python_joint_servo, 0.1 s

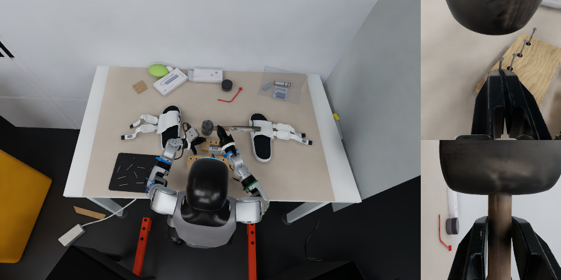R joints -32 -25 33 -3 -57 8 0, 381 -14 136, 84 53 12, -10 -7 99, 20. L joints -34 28 -11 9 -14 28 -47, 362 51 52, 50 -78 -39, -84 -54 1, 1. Camera -175 -16 1037, 48 3 -88, 10 -99 2
right.servo_j([-0.560, -0.430, 0.574, -0.061, -0.999, 0.141, 0.002])
right.gripper.move(0.020)
left.servo_j([-0.586, 0.483, -0.186, 0.159, -0.246, 0.484, -0.823])
left.gripper.move(0.001)

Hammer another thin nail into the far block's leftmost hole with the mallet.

right.servo_j([-0.562, -0.440, 0.576, -0.062, -0.994, 0.141, 0.041])
right.gripper.move(0.000)
left.servo_j([-0.583, 0.479, -0.193, 0.187, -0.240, 0.455, -0.824])
left.gripper.move(0.000)
